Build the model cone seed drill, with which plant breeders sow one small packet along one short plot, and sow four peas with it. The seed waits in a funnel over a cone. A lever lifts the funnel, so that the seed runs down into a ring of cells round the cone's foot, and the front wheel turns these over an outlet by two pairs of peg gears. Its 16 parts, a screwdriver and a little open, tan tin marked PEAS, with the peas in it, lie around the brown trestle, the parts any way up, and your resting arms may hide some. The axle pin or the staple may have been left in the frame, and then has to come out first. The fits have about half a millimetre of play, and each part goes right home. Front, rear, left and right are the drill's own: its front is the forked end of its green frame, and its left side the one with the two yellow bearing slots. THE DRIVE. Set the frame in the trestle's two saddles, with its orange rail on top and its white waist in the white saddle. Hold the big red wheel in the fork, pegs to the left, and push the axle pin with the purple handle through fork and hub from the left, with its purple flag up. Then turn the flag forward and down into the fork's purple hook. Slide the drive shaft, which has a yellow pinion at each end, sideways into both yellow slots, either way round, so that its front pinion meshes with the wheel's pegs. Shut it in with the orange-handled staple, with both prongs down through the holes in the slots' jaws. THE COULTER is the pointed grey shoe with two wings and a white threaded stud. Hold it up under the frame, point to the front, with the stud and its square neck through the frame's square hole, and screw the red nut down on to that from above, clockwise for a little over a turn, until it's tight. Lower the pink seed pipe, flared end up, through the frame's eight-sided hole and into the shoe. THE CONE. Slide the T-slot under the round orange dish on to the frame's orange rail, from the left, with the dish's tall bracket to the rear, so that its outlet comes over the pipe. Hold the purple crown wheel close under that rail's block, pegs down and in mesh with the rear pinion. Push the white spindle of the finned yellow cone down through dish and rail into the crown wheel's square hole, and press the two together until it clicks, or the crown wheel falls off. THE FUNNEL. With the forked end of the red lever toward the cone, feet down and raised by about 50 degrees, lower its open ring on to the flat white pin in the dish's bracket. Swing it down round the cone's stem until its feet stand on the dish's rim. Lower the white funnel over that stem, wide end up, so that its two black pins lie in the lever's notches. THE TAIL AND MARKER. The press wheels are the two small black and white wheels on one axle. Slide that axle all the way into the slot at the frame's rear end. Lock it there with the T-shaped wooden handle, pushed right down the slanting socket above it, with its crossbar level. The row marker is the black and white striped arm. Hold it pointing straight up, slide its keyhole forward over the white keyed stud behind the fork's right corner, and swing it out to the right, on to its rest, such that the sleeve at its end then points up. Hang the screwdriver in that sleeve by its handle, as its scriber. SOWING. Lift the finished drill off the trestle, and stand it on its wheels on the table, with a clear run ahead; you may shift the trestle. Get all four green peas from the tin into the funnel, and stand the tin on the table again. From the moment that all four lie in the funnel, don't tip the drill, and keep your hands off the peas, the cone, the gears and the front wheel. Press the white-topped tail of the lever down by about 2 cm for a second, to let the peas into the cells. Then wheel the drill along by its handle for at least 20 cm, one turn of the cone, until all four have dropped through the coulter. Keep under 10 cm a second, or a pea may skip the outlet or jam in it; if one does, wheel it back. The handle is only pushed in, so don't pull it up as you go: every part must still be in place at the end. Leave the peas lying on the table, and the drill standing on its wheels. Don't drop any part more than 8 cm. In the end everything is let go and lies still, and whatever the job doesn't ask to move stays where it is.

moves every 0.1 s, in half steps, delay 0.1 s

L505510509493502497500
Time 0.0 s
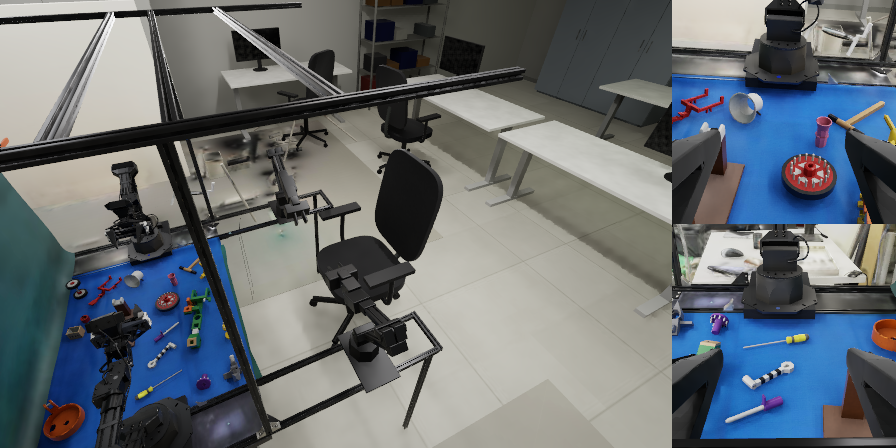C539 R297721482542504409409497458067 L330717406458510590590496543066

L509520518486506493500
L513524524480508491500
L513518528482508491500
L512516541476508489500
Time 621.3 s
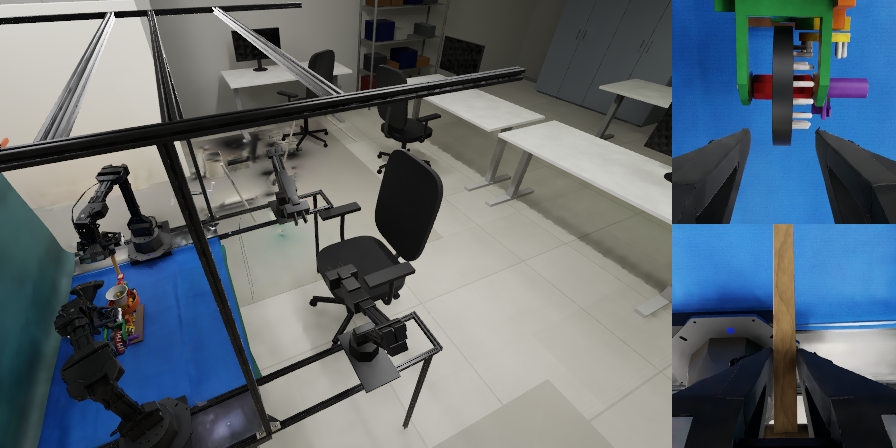C539 R271737489490596526408501460011 L304747406490597523592501538034

R501500494
R501498494
R500498496
hold
hold
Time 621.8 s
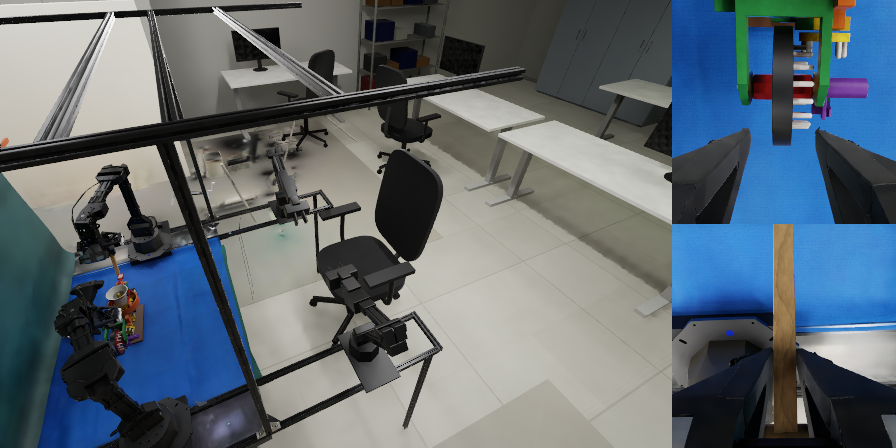C539 R271737489490596525408501461011 L304747406490597523592501538034

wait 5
R501502498
R502504496
R503506495501498498490
R504506495
R503506495
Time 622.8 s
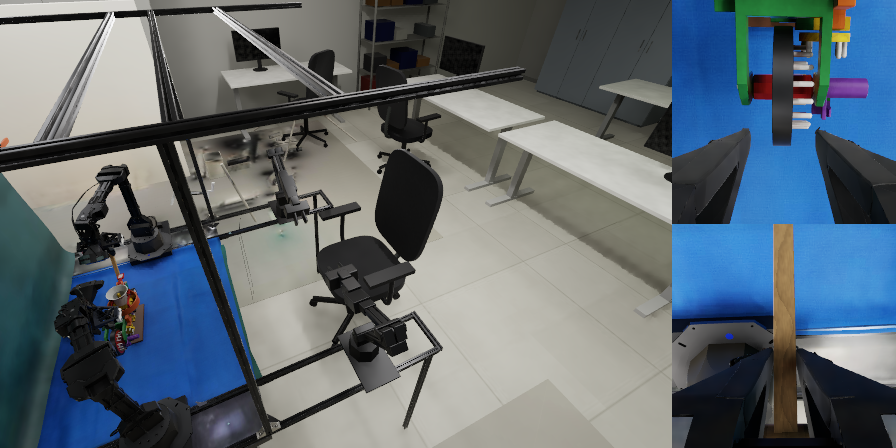C539 R271738488490596525408501461011 L304747406490597523592501538034

R502506496
R502506496
R502506496
R504506497
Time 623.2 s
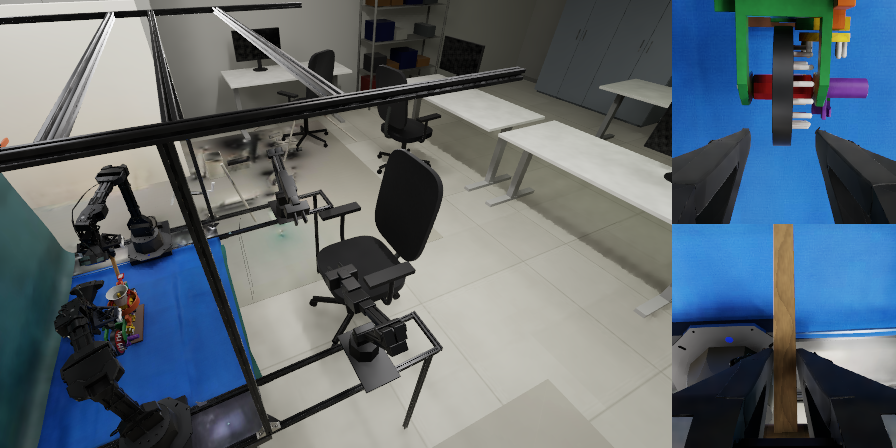C539 R271739487490596525408501461011 L304747406490597523592501538034

R504508497
R504508497
R504510495
R504510495
R505512494
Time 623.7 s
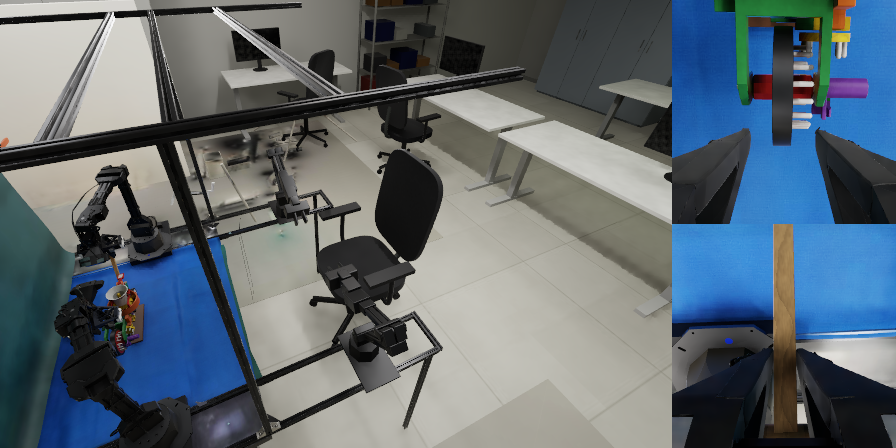C539 R271739487490596525408501461011 L304747406490597523592501538034

R505512494
R505512494
R504510497
R504508497
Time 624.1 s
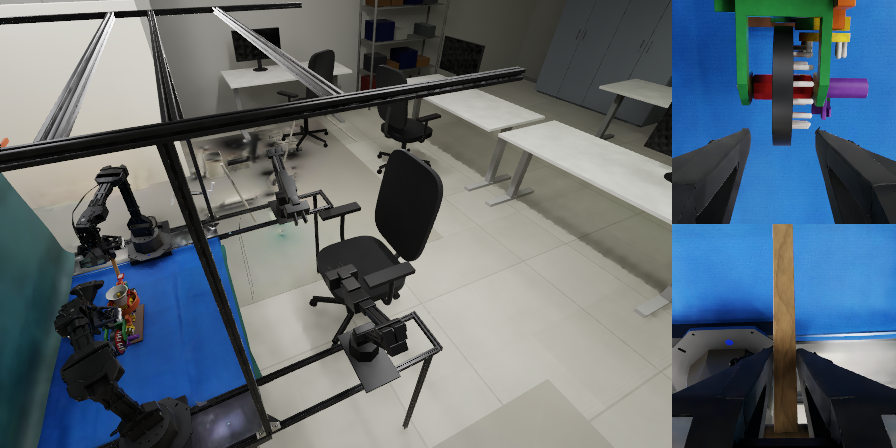C539 R271741486490596526408501461011 L304747406490597523592501538034

R503506499
R503506499
R503506499
hold
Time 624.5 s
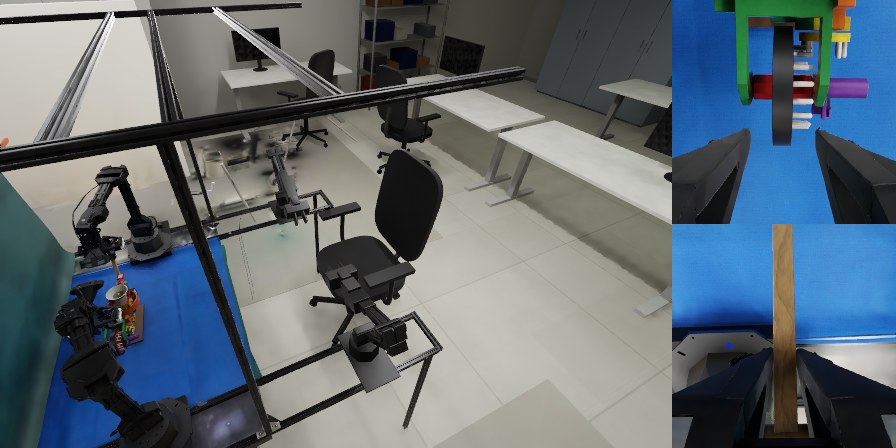C539 R272741486490596525408501460011 L304747406490597523592501538034

hold
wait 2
R501502498
R503504495
R503508493498500499490
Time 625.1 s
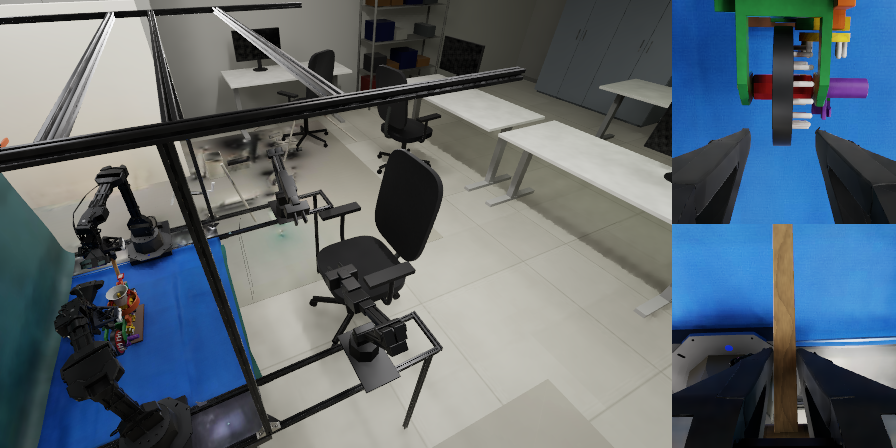C539 R272742486490596525408501460011 L304747406490597523592501538034

R503508493
R503510493
R503510493
R503510493497498501490
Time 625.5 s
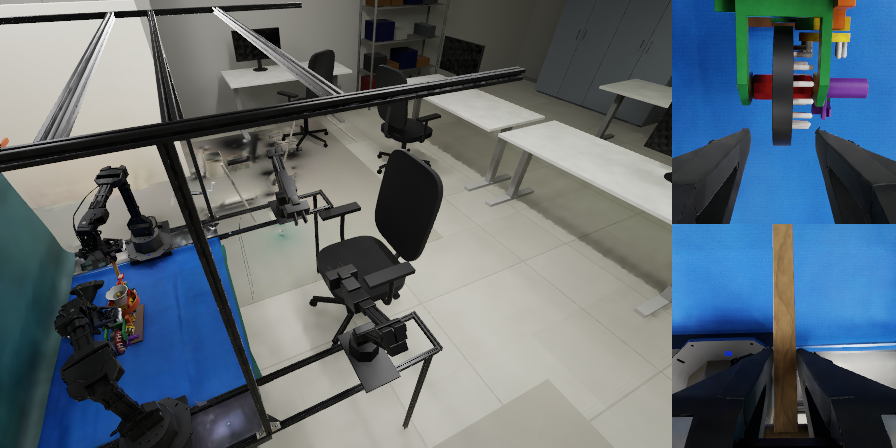C539 R272743485491596525408501460011 L304747406490597523592501538034

R503510493
R503508495
R502508496
R501504498
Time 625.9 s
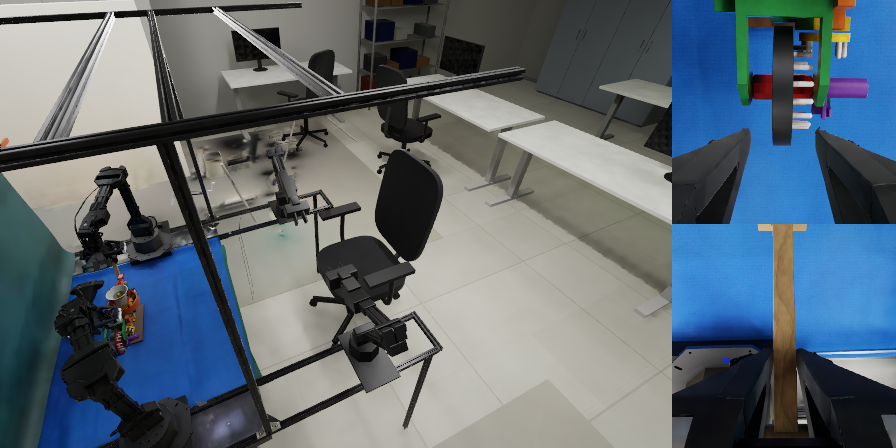C539 R272745484490597524409501459011 L304747406490597523592501538034

hold
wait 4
R500504496
R502508492
R503510493
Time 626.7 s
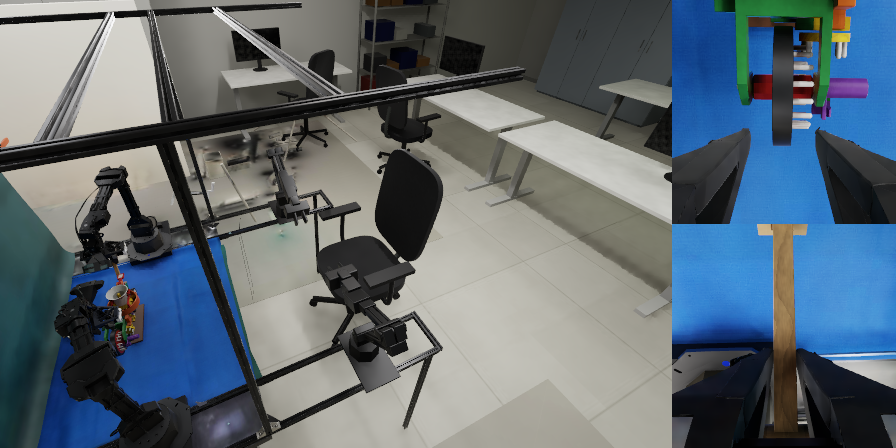C539 R273746484490597524409500459011 L304747406490597523592501538034

R503512493
R504512491
R504514491
R504514491
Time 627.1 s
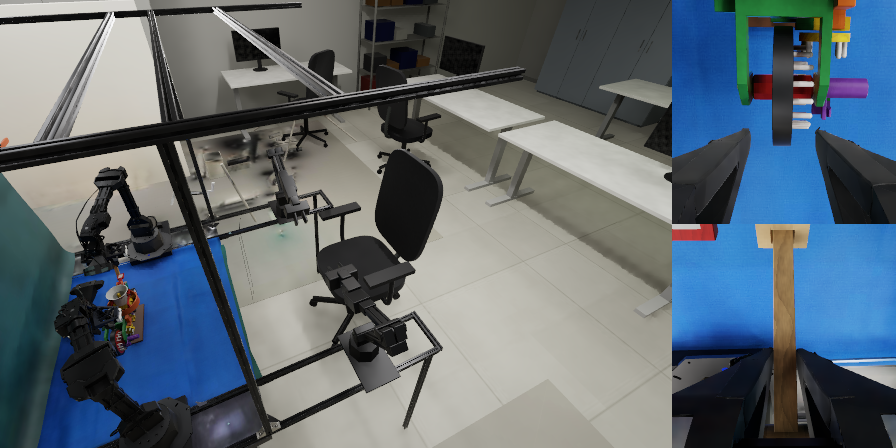C539 R273748483490597524409500459011 L304747406490597523592501538034

R504512491
R502512492
R503514493497500501490
R504512491
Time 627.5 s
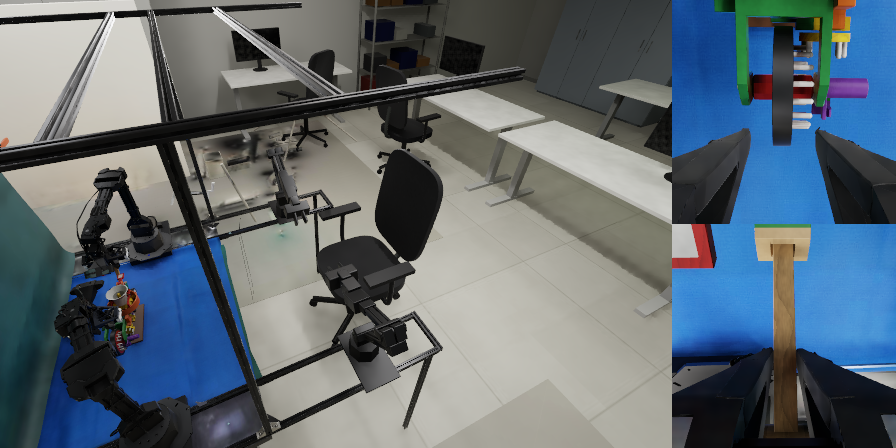C539 R274750481490597524409500460011 L304747406490597523592501538034

R503510493496500498490
R503508493
R504508491
R504506491
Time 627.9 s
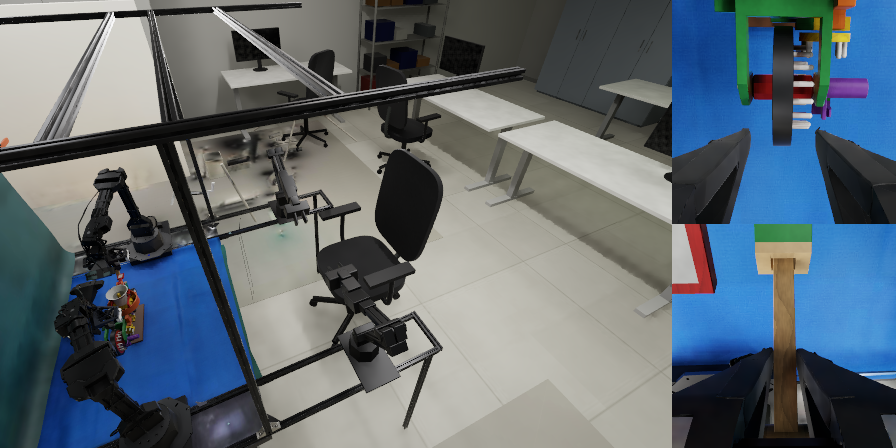C539 R274752481490597523409500460011 L304747406490597523592501538034

R503506493
R503504493
R503504493
R503504493
R503504493
R503504493
R503504493
R503504493
R503504493
R503504493
R503504493
R503504493
R503504493
R503504493
R503504493
R502502496
R501500498
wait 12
R501502498498498499520
R501502498498498499520
R501500498498500499514
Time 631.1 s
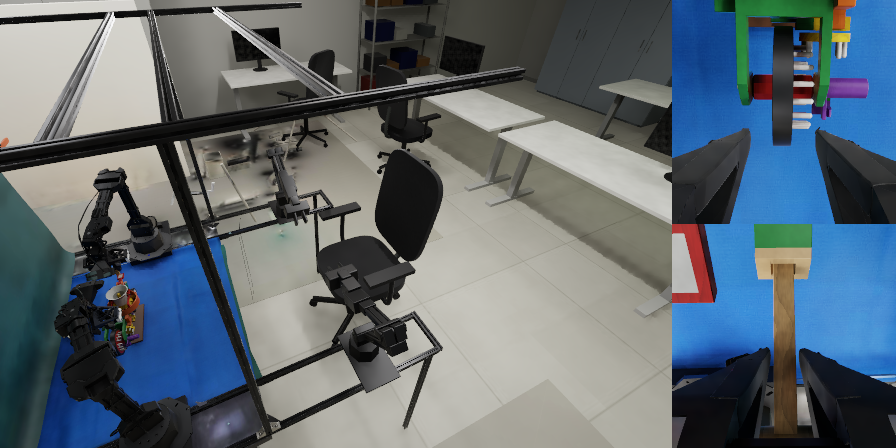C539 R275752480490597522409500459022 L304747406490597523592501538034

R496500503
R496498503
R496498503
R496498503
R497484505504500502500
R498468510510502502500
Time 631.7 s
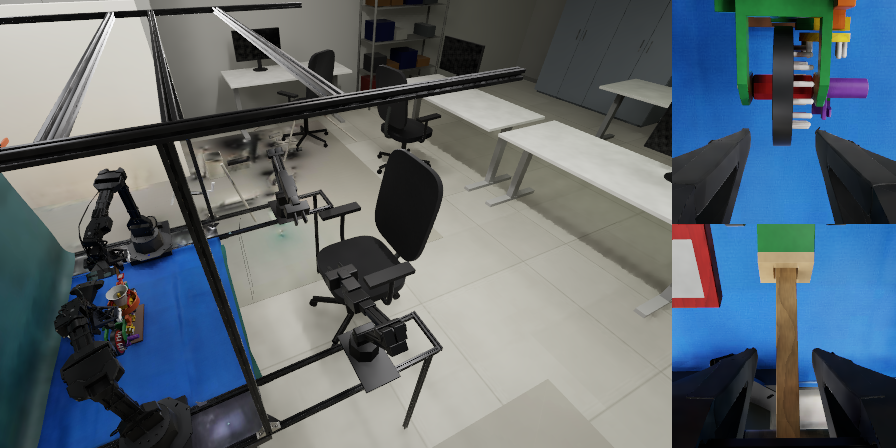C539 R275753480490597523409500459029 L304747406490597523592501538034

R503454495504502502500
R507448477494500499500
R506466478492500498500
R504482486
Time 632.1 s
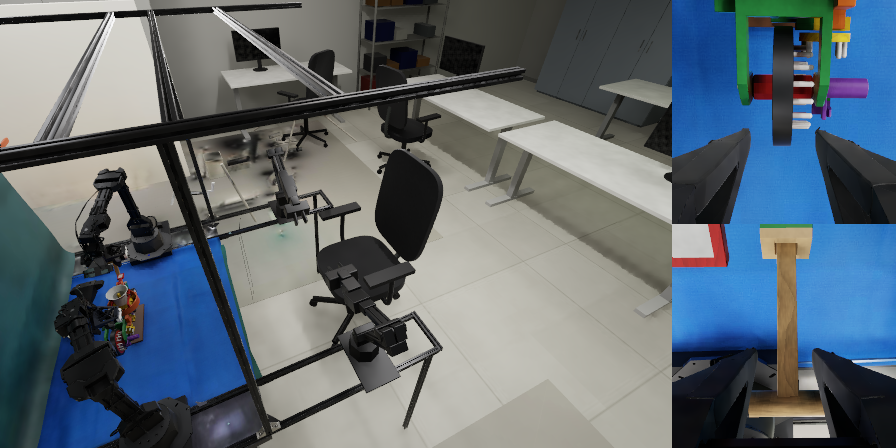C539 R275746480490596525408500460029 L304747406490597523592501538034

R502490490
R503492493
R503494495
R503494493
R503494495
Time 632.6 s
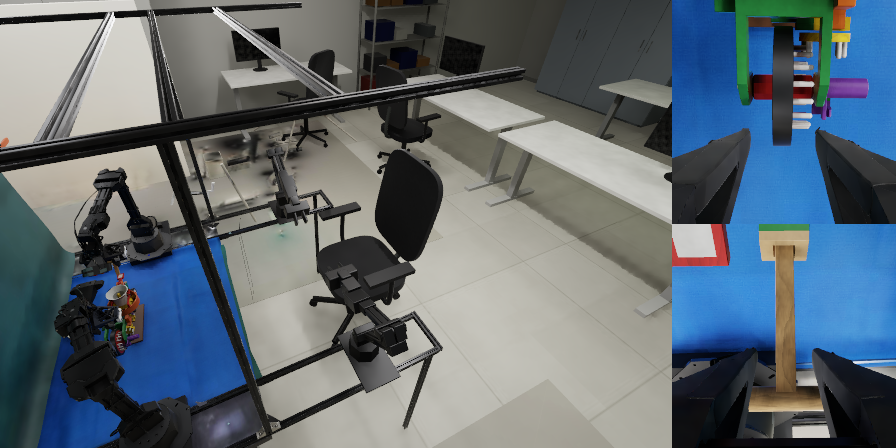C539 R275745479490597523408500460029 L304747406490597523592501538034

R502496496
hold
hold
hold
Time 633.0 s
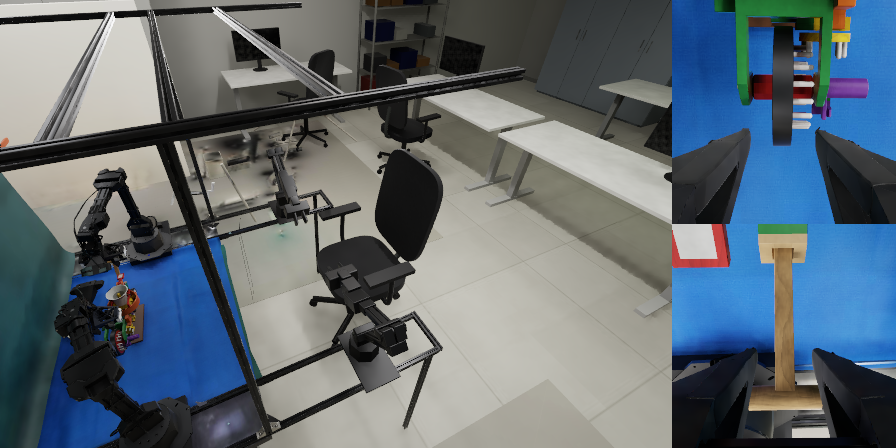C539 R275744479490597523408500460029 L304747406490597523592501538034

hold
R512488479488500497500
R524476463477498493500
R536464446466498488505
R542460440462500487505
R543458441461500484507
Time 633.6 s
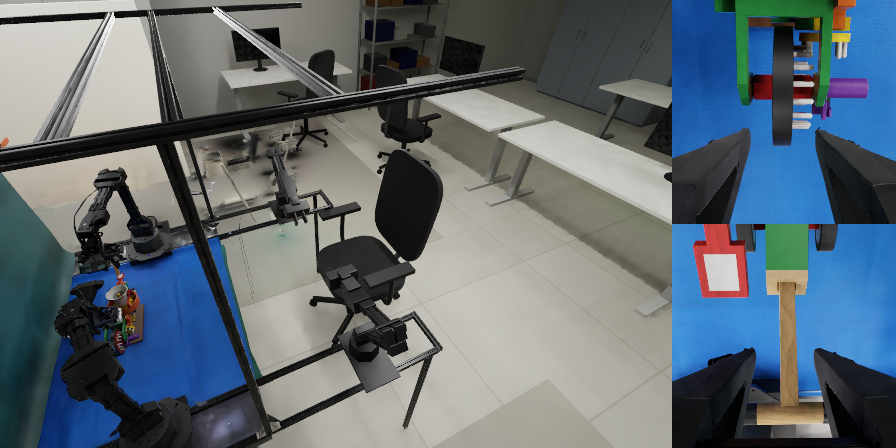C539 R279741472494599510409499459032 L304747406490597523592501538034

R541462446463500485505
R528470464472502489500
R525478470476502489500
R524482472478502490500
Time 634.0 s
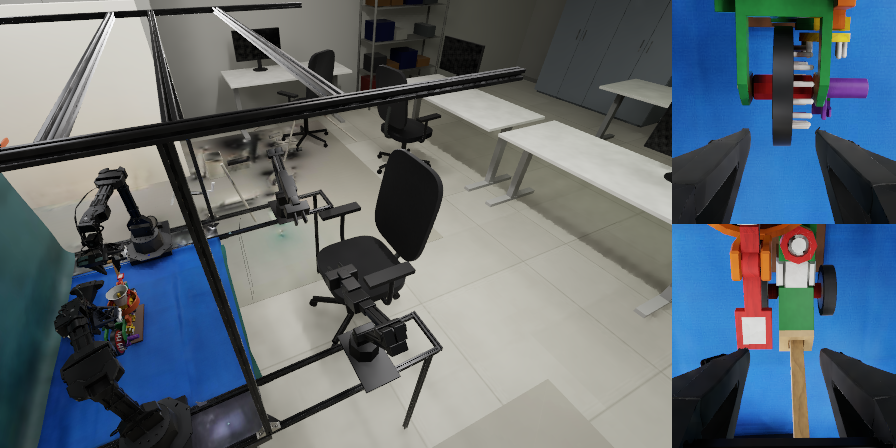C539 R286737463501600492409498459038 L304747406490597523592501538034

R526482473478500490500
R522482477482500491500
R517486484484500492500
R513492491490502493500
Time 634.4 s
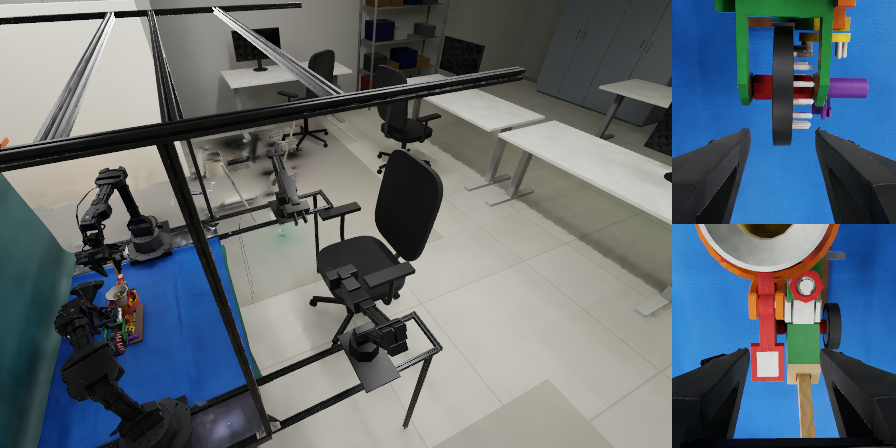C539 R290736459506598482409498459038 L304747406490597523592501538034

R511500496492502494500
R511508501495502496500
R510512502495502496500
R509510504
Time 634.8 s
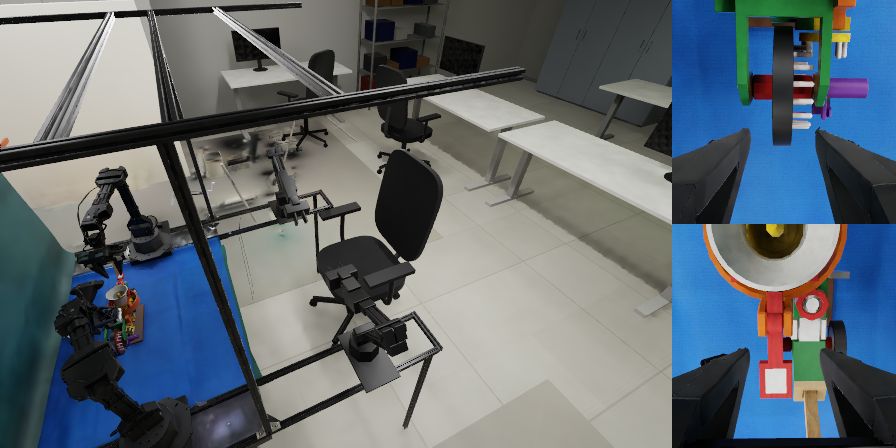C539 R292736457509597478408499460038 L304747406490597523592501538034

R505506504
R502500505
R500498504
R498498504
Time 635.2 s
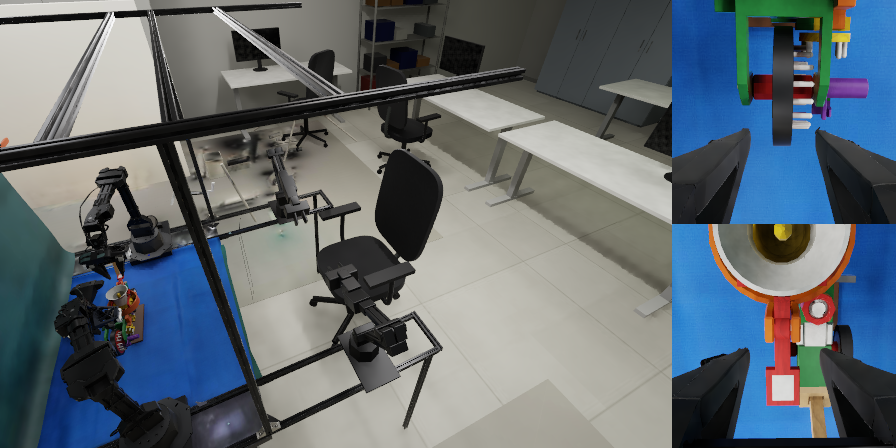C539 R293737457509597477408499460038 L304747406490597523592501538034

R498498504
R498498504
hold
hold
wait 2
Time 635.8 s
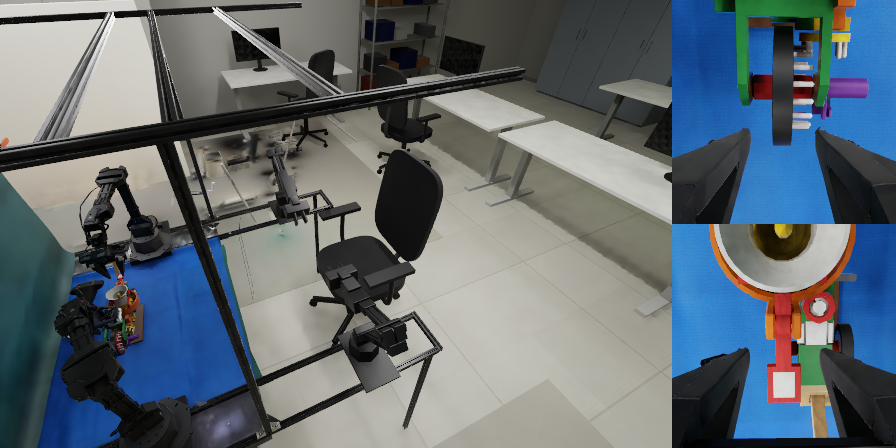C539 R293737458510597477408500460038 L304747406490597523592501538034

hold
R502516490498500499500 L496514509501500503500
R509528480495500497500 L488528516504500506500
R509540482 L493540514501500503500
R505546489 L499542506
R503546495504502502500 L504540502
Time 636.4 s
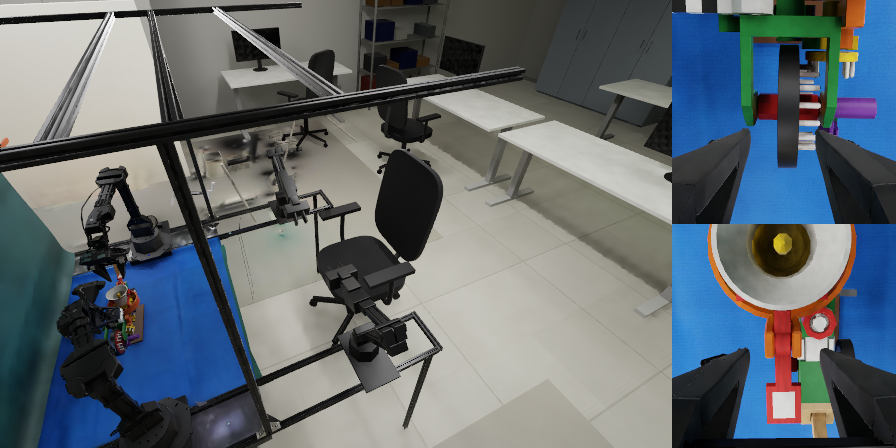C539 R294741455511596473408499461038 L302751408488596524592502538034

R502536496 L504530500
R504532497 L504528500
R502530496505498503500 L505526498497500496500
R502532496505498503500 L504524500
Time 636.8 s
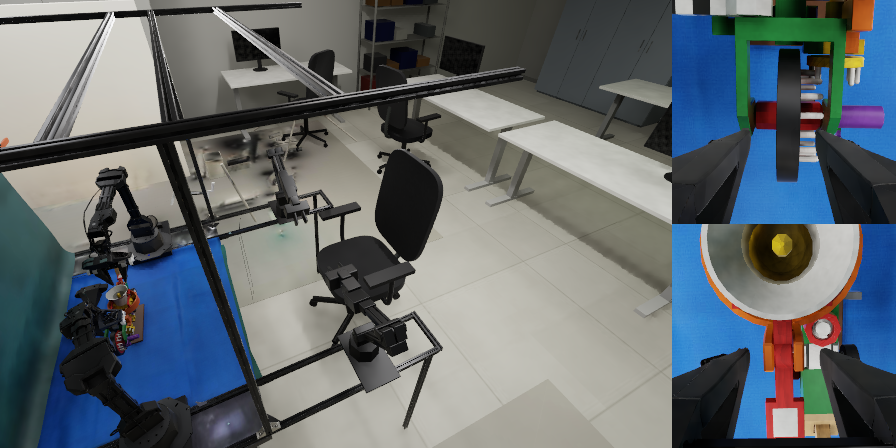C539 R294744455511596473408500462038 L301755409488596524592502538034

R502530496505498503500 L505524498
R503528499 L505524498497500496500
R503528499505498503500 L506522496
R501524498 L508518497
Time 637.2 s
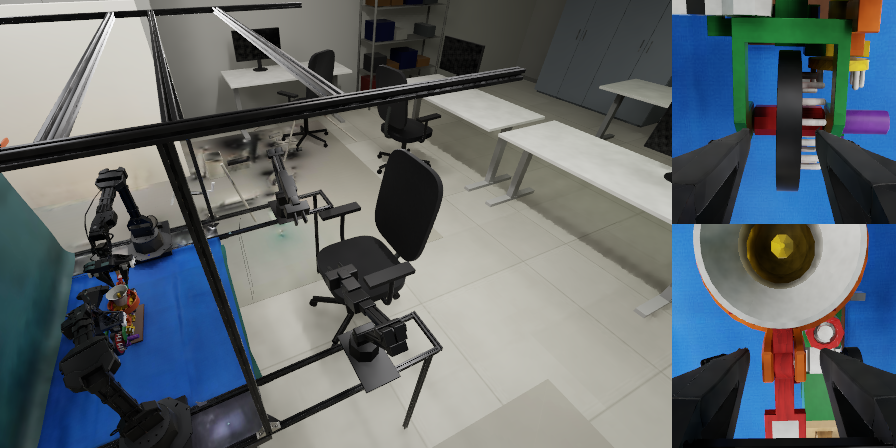C539 R294747455510596474408500462038 L301758409488597523592502538034

R500520500 L508512497
R500514500 L505508498
R501514498 L506508496
R501512498 L506508496
